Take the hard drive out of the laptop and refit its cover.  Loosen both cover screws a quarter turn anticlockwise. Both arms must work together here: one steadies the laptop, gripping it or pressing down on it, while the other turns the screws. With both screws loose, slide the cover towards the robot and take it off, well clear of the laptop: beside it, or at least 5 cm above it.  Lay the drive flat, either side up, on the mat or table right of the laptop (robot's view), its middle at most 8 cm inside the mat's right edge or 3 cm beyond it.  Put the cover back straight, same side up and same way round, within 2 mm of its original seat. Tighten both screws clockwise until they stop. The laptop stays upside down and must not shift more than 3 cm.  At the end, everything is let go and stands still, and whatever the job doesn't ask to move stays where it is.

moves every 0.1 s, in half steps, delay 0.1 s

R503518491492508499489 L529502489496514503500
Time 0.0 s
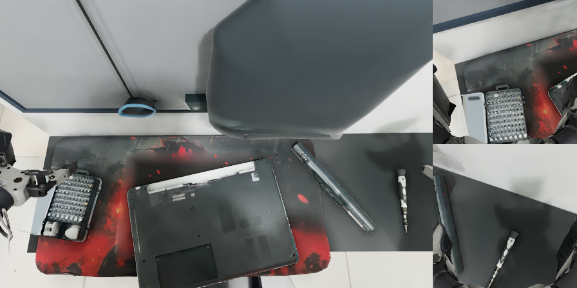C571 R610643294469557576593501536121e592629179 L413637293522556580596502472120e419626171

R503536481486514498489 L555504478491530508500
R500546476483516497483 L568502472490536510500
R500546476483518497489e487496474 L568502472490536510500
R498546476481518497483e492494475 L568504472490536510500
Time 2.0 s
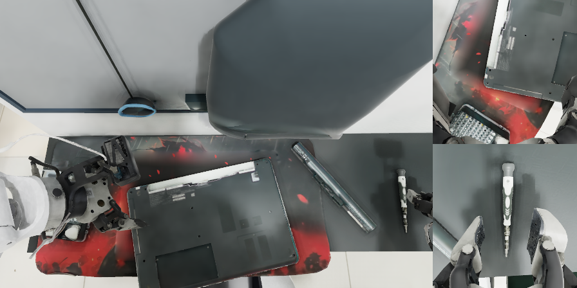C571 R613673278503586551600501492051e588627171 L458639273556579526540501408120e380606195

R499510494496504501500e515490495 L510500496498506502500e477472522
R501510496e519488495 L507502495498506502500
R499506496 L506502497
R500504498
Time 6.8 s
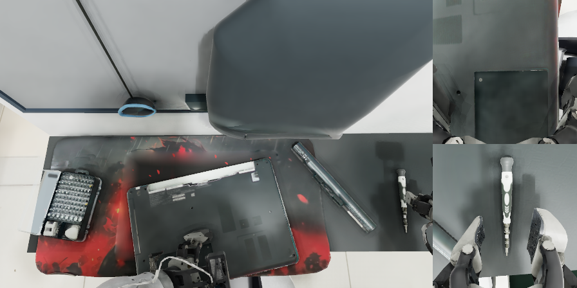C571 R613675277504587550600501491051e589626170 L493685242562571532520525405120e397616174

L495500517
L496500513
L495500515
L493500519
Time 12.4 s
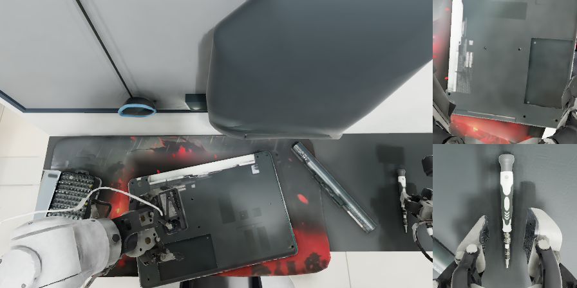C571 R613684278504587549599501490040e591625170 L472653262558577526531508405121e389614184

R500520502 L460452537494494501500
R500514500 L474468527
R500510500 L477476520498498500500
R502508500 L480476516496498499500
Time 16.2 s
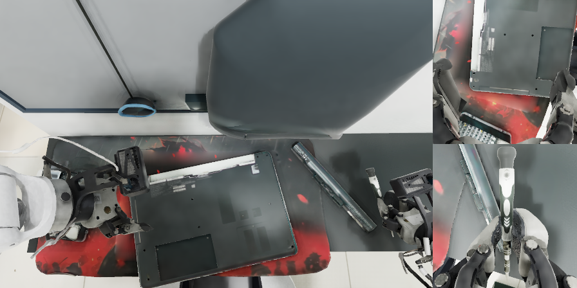C571 R583666273475574562594503535012e589616156 L462639269559578518528501404094e375600198

R440486492507478505490 L501500496500504500494
R430486492508474509490 L501500496500504500494
R436488493508478509490 L501500496
R438492495508478509490 L503500495500504500494
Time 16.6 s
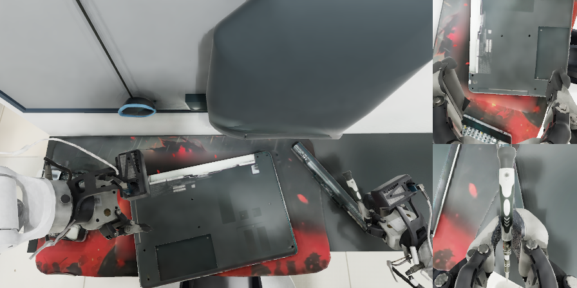C571 R572663272463570561588505548012e589614155 L462639268560578517526501404089e375600198

R430492494508474509490 L503500493500506500495
R436494495506478509490 L503500493
R437496497506478509490 L501500496500504500493
R428496496508476511490 L503500493500504498494
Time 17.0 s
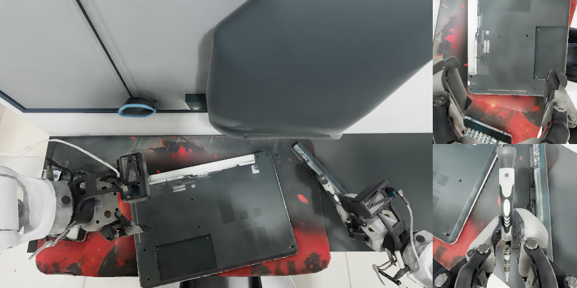C571 R557662271447563557577508563012e590615156 L463639267561578515523501403082e375600198

R435496497506478509490 L503500495
R435496497506478509490 L501500496500504500493
R428494496508474511490e534502531 L501500494500506500494
R435494497506476511490e540498532 L501500496
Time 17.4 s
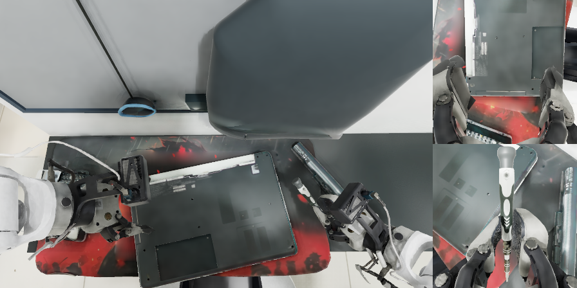C571 R543661270433556550565510575012e593617160 L463639266562578513520500402073e375599198

R436498495506476509490 L501500496500504500494
R428494496508476511490 L503500495502504500494
R434494495506478509490e530506542 L503500495
R435494497506478511490e537504550 L503500493500504498493
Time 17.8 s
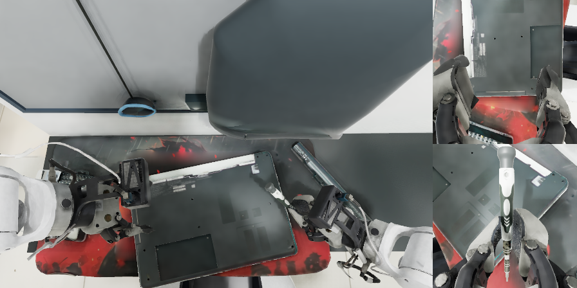C571 R530660269423549541552511585012e597619167 L464639265562578512518501402067e375599199

R430496494508474511490 L505498493500506498494e492488503
R436498495506476509490 L501500496e492486503
R435494497506476509490e518516558 L499500496500504500494
R429492498508474511490e518514568 L501500496500504500494
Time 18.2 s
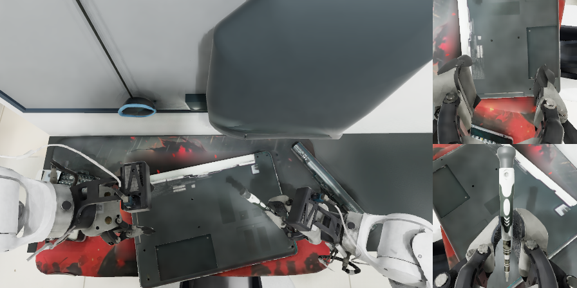C571 R519659268414542530538511592012e601621175 L464639264563577510515500401061e374598199

R437496497508476509490 L503500495
R435496497508478509490 L503500495502504500493
R428492496508476513490e493522564 L503500493502506500494
R433490498506478511490e500514567 L503500493e492486503
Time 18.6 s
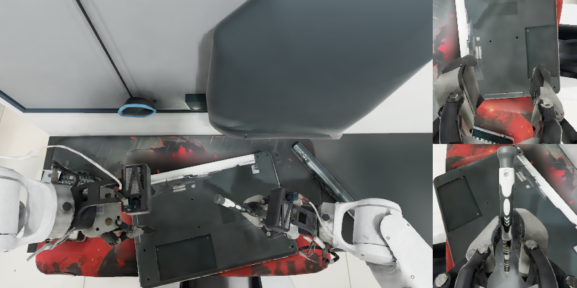C571 R505658267408534517521509597012e601626186 L465639264563577509513501401053e374597199

R439498498507476507490 L501500496e491482506
R435496497508476511490
R437492499506480511490e480516562
R462494501503488506490e505498552
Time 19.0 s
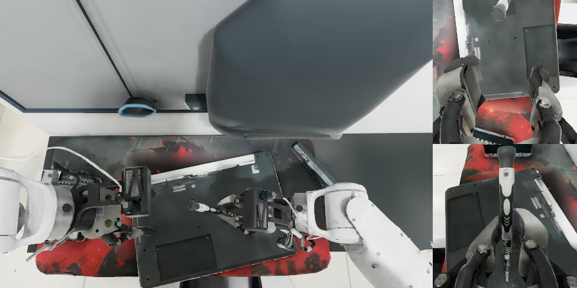C571 R491657266403526502503505600012e597630199 L465639263564577508512501401051e373595200

R471498499505488503490
R469498497503488506490
R467496498503490506490e495500541 Le493486505
R474496501503492504490e508492545 Le493484507
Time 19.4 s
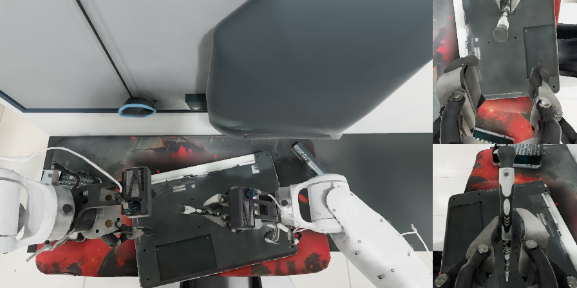C571 R485657265403522495496503600012e596631207 L465639263564576508512501401051e373595200

R481500497504492501490
R484498499502494502490
R484498499502494502490e505490532
R486498498502494502490e511486539
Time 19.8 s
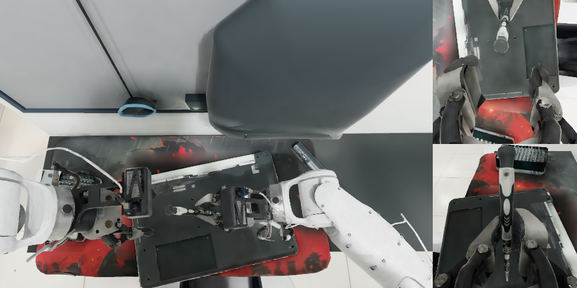C571 R481656265403521492492502600012e596630212 L465639263564577508512501401051e372593200

R489500498502494502490
R487498498
R490498500500496502490e507488529 Le493484507
R494498499e511486527 Le493486507
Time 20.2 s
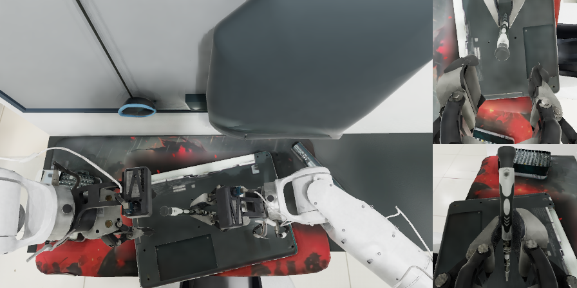C571 R479656265403519489489501599012e597628217 L465639263564576508512501401051e372593200

hold
hold
hold
hold
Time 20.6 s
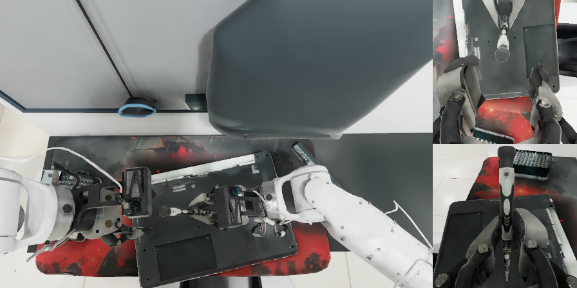C571 R480657265403520488488501599012e598627219 L465639263564577508512501401051e371592201

hold
hold
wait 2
L517518503500500500495
L531536505500500500495
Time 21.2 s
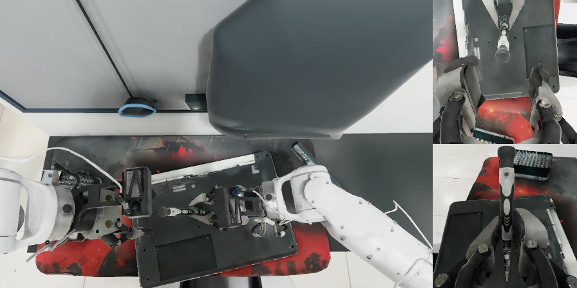C571 R479656265403520488488501599012e598627219 L466640263563577509512502401049e372593201

L525524502
L520522501498500498494
L521526504500500498495
L525528502
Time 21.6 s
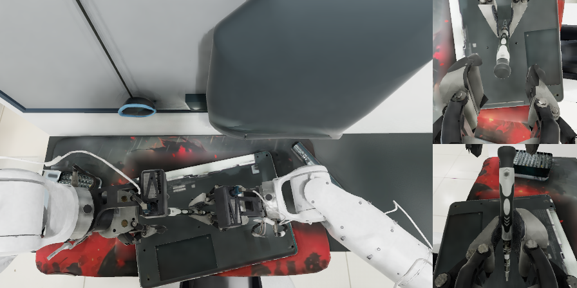C571 R479656265403520488488501599012e598627219 L471646264564577508512501401042e375600203

L514516502
L512512500498500500494
L511514502498500500494
L513514502
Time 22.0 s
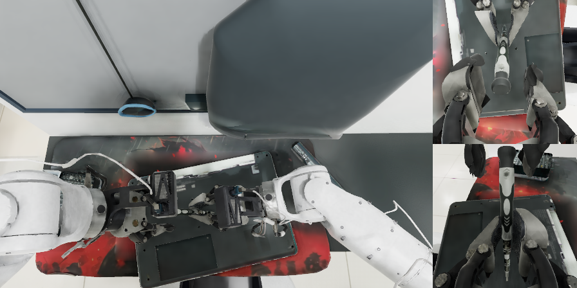C571 R479656265403520488488501599012e598627219 L474649264564576508511501401037e378604203

L509514503
L508512501e501502506
L506510501e501500506
L504510501
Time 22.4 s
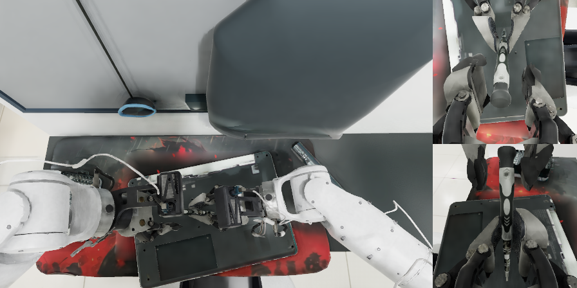C571 R479656265403520488488501599012e598627219 L475650264564576508511500401036e379606204

L506510501
L506508501
L502504502500500500464
L498502502500500502464
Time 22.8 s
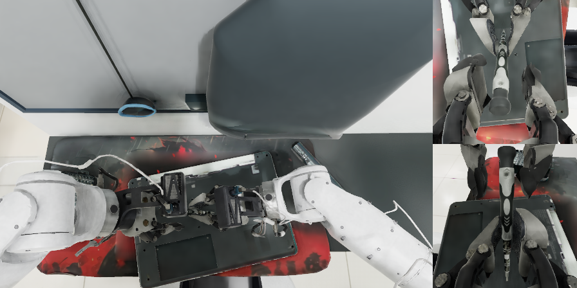C571 R479656265403520488488501599012e598627219 L476652264564576508511500401024e380607205

L498502500500500500477
L500502498500500500485
L500500498500500500485
L500500498500500500485
